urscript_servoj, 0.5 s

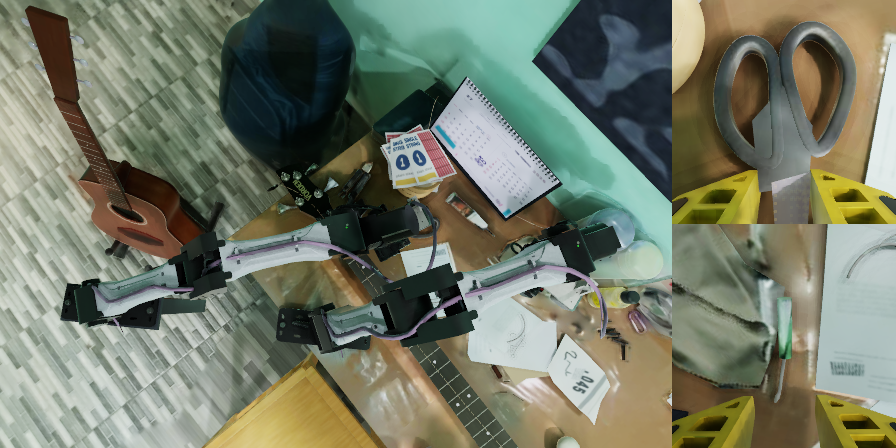R joints -65 117 99 -68 8 53, 150 -613 94, -9 -13 -99, -87 49 2, 32. L joints -71 157 144 -45 -3 -11, 224 -369 20, 23 -48 -85, -85 -52 6, 25. Camera 53 -250 1044, 17 2 -99, 10 -99 0
servoj([-1.1431, 2.0443, 1.7349, -1.1802, 0.1390, 0.9298]) # right
rq_move(169) # right
servoj([-1.2306, 2.7328, 2.5122, -0.7929, -0.0560, -0.1993]) # left
rq_move(187) # left

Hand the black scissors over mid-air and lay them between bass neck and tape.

servoj([-1.1492, 2.0471, 1.6686, -1.1022, 0.1375, 0.9329]) # right
rq_move(168) # right
servoj([-1.2307, 2.7216, 2.5020, -0.7882, -0.0572, -0.1988]) # left
rq_move(146) # left
